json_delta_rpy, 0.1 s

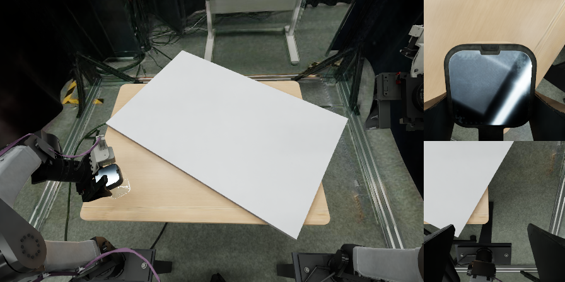R 274 -353 322, 47 1 -88, 0 -100 -2, 87. L 221 364 89, 21 -52 -83, -88 -48 7, 74. Camera 1 -2 724, 50 6 -86, 2 -100 -5

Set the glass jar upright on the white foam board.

{"left": {"position": {"x": 0.1, "y": -0.2, "z": -1.2}, "rotation": {"roll": -0.1, "pitch": 0.2, "yaw": 0.0}, "grip": 0.71}}
